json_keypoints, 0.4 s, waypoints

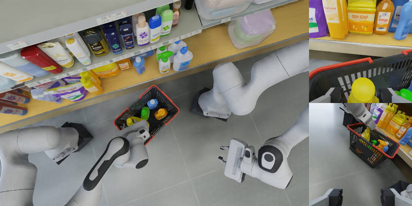R -297 -390 165, 47 57 -67, 88 -36 31, 45. L -8 64 60, 81 13 -58, 18 -98 3, 44. Camera -106 -70 1062, 18 -5 -98, -25 -97 0
{"right": {"points": [-354.0, -458.5, 245.1, -326.1, -378.0, 154.6, -268.7, -401.2, 175.1]}, "left": {"points": [-105.0, 47.9, 129.2, -2.4, 32.5, 61.1, -13.9, 95.0, 59.3]}}

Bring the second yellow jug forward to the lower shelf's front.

{"right": {"points": [-353.8, -458.7, 245.1, -326.2, -378.1, 154.4, -268.5, -401.3, 175.0]}, "left": {"points": [-94.5, 46.6, 211.0, 7.0, 33.4, 140.4, -3.0, 97.3, 143.9]}}
